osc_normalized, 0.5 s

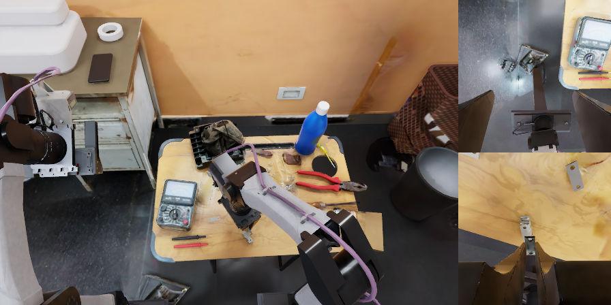R 207 -95 54, 1 1 -100, 50 -87 0, 9. L 278 267 304, 46 -3 -89, -1 -100 3, 87. Camera -7 -30 847, 49 -3 -87, -5 -100 1

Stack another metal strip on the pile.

[-0.039, 0.002, -0.082, -0.029, 0.050, 0.032, 1.00, 0.000, 0.000, 0.000, 0.000, 0.000, 0.000, -1.00]
